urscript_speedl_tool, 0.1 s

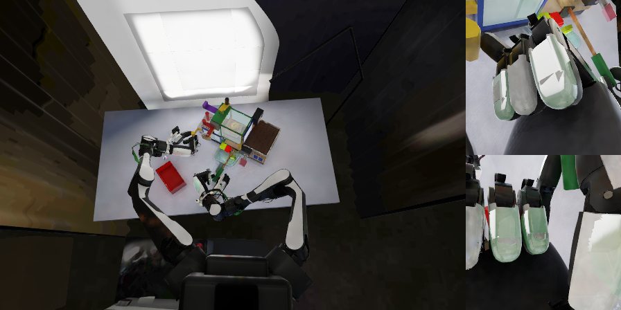R -76 1132 308, 33 91 26, 86 -17 -49, 19, tips 45 99 72, 49 54 77, 24 79 11, 36 79 -5, 51 78 -21. L -197 1112 528, 36 49 80, 83 22 -51, 17, tips 21 -97 66, 22 -51 69, 16 -78 7, 32 -76 -5, 50 -74 -17. Camera 1191, 0 94 35, 100 -1 0

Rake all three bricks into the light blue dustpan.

speedl(in_tool([-0.022, 0.009, -0.068, 0.02, 0.02, 0.04]), a=5) # right
rq_move(255) # right
set_thumb([0.000, 0.000, 0.000]) # right
set_index([0.000, 0.000, 0.000]) # right
set_middle([0.000, 0.000, 0.000]) # right
set_ring([0.000, 0.000, 0.000]) # right
set_little([0.000, 0.000, 0.000]) # right
speedl(in_tool([-0.002, 0.001, -0.004, -0.03, 0.01, 0.02]), a=5) # left
rq_move(255) # left
set_thumb([0.000, 0.000, 0.000]) # left
set_index([0.000, 0.000, 0.000]) # left
set_middle([0.000, 0.000, 0.000]) # left
set_ring([0.000, 0.000, 0.000]) # left
set_little([0.000, 0.000, 0.000]) # left
